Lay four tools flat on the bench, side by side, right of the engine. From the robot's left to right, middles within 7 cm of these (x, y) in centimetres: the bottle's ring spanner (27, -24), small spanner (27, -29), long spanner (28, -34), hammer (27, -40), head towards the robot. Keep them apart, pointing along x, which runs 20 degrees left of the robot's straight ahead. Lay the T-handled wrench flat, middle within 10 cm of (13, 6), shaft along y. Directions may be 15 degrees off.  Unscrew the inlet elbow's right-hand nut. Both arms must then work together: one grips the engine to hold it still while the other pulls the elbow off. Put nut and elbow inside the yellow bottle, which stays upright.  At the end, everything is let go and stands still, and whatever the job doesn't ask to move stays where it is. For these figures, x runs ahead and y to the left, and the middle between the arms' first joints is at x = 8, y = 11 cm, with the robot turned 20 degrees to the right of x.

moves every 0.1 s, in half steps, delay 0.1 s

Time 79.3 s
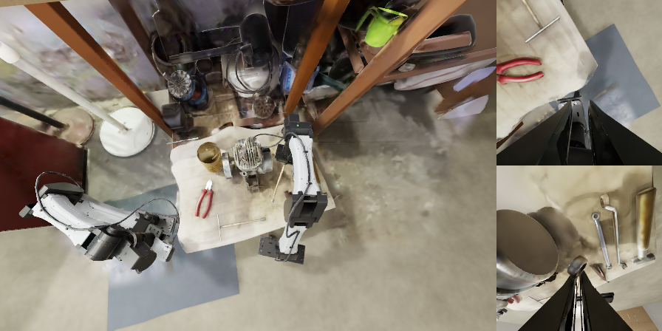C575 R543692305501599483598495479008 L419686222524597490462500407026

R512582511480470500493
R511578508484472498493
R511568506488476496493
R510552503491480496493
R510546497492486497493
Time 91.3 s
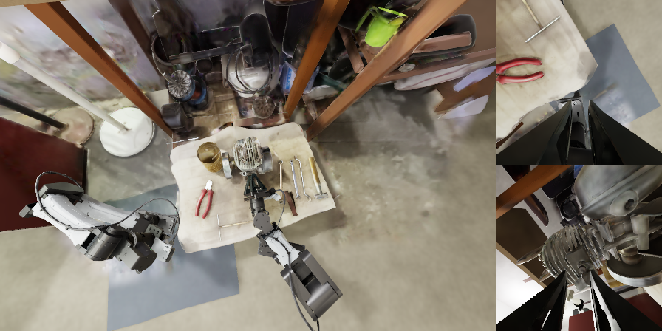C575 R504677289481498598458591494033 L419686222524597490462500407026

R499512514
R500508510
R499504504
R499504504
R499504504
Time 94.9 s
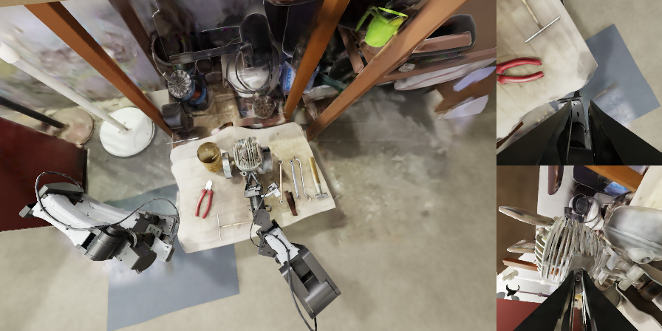C575 R505677291479501598539592507012 L419686222524597490462500407026

R504500485512502441500
R504500485512502441500
R504500485514502443500
R504500485512502444500
R505502484512502444500
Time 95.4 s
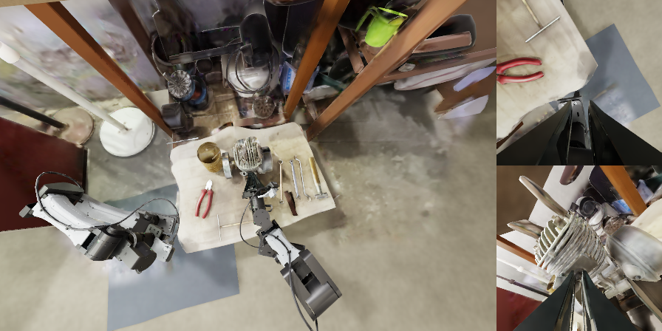C575 R505676291479502598569571514012 L419686222524597490462500407026

R505502484512502444500
R504502485512502441500
R504502485512502441500
R502502484512502441500
R502502484512502441500
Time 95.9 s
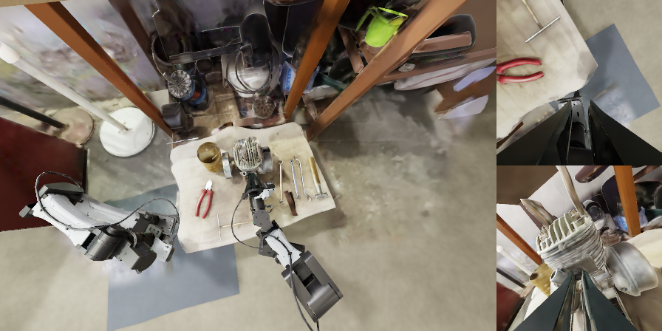C575 R505675290479503598588543518012 L419686222524597490462500407026

R503502482514502443500
R504502485509502459500
R504504485507502475500
R505504486504502488500
R504504488
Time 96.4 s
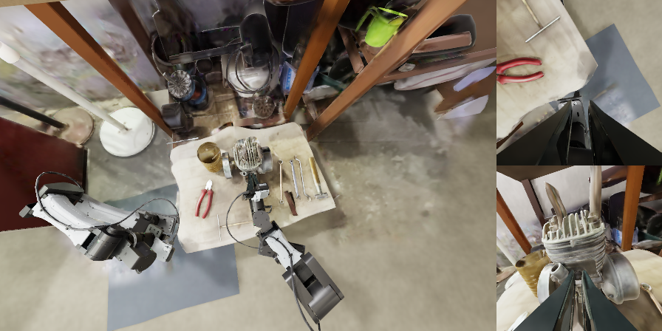C575 R504674290479503598597516520012 L419686222524597490462500407026

R506504489
R506504489
R503504492
R504508495
R506514499
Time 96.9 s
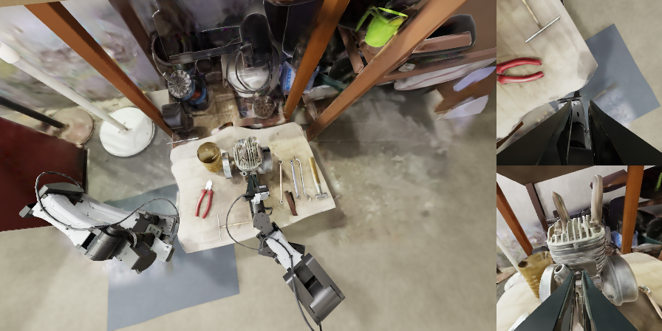C575 R504673288479500598597516521012 L419686222524597490462500407026

R506514499
R503512500
R503510500
R502508501
R500508500
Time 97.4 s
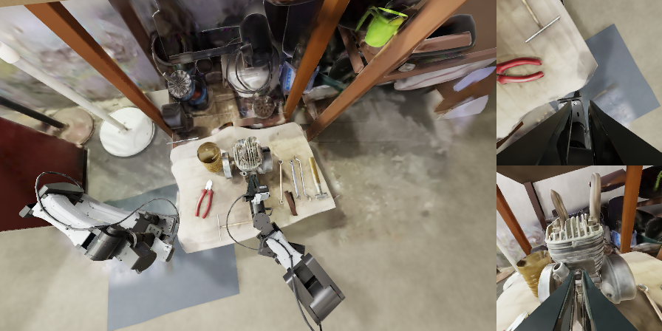C575 R505674288479501598597515520012 L419686222524597490462500407026

R500506500
R500506500
R500504500
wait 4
R483500477498494496500
R468498453496488492500
R445484450493480490500
R434470465494478488500
R439462484498484493500
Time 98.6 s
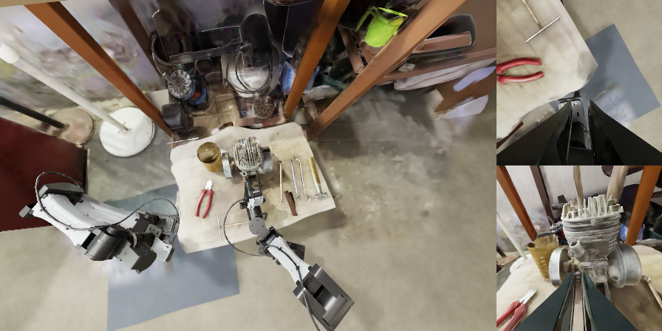C575 R498680281471514595596508528012 L419686222524597490462500407026

R426440501496484495500
R417440507488482489500
R412432516484482488500
R412424523482484491500
R415432533477486490500
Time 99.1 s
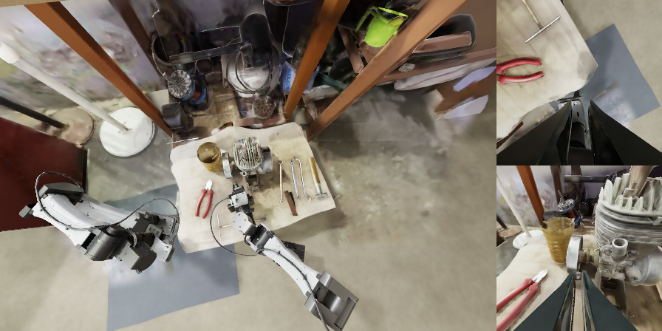C575 R487680280466533588593496537012 L419686222524597490462500407026

R418438538473488492500
R425436546472490494500
R433436555469494494500
R440436565469496494500
R442440569468498496500
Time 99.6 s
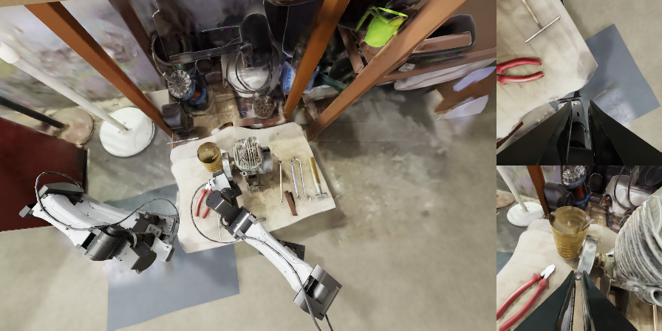C575 R474675287473563573588487545012 L419686222524597490462500407026

R444444573468496496500
R446450577467494497500
R449458580467492500500
R450468575469488501500
R459472554479488504500
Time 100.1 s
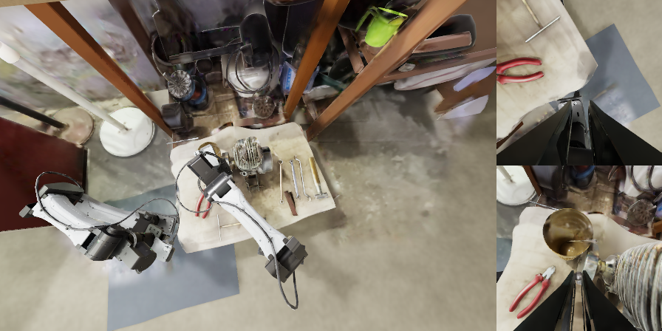C575 R467672301484585551587488548012 L419686222524597490462500407026

R460482545482484507500
R464484538482482507500
R466488542484482508500
R472492534490484507500
R473494525493484510500
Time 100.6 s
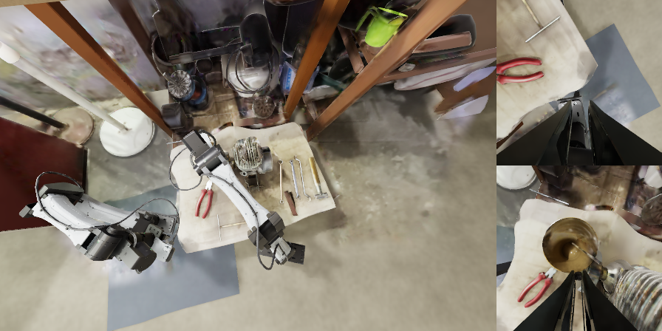C575 R463673309485592535583493555012 L419686222524597490462500407026

R477492517496484509500
R478494516496486509500
R481496515497488508500
R482498517497488508500
R482498517495488506500
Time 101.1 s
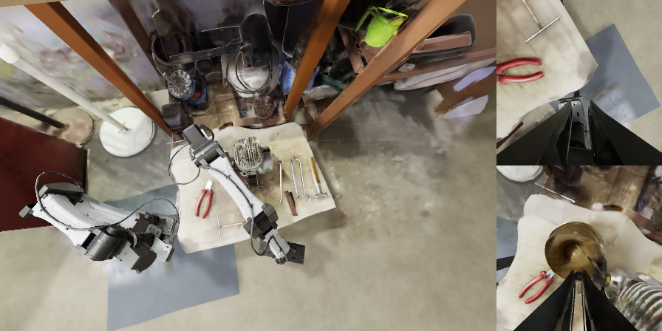C575 R460675311482594528579496561012 L419686222524597490462500407026

R485494516497490508500
R486492515500494510500
R490486510503496510500
R491484508503496510500
R493484510504496508500
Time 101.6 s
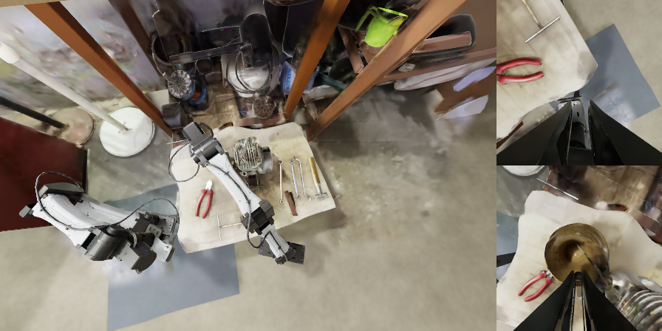C575 R459677312482595525577498564012 L419686222524597490462500407026

R494484508502498507500
R495486506502498507500
R495486506502500507500
R498494503
R499494502
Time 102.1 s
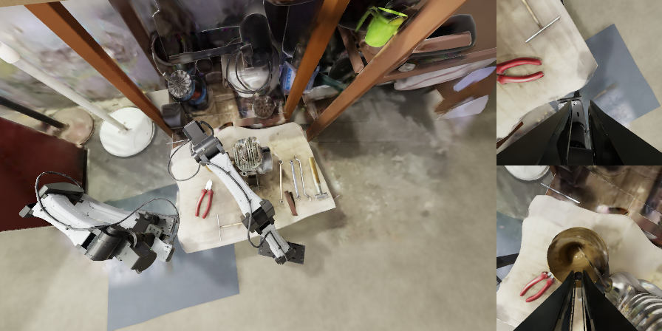C575 R458676312479594525577500564012 L419686222524597490462500407026

R497494500
R499494502
R499496502
hold
hold
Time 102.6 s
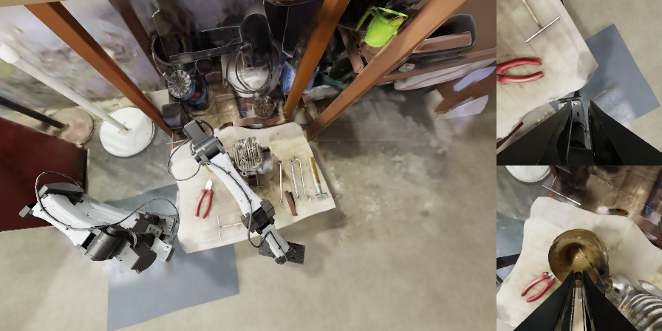C575 R458675313478594526576501564012 L419686222524597490462500407026

hold
R495524506498500499500
R489548512
R492552507495500496500
R500572497487500490500
R498574499487500490500
R497578500487500490500
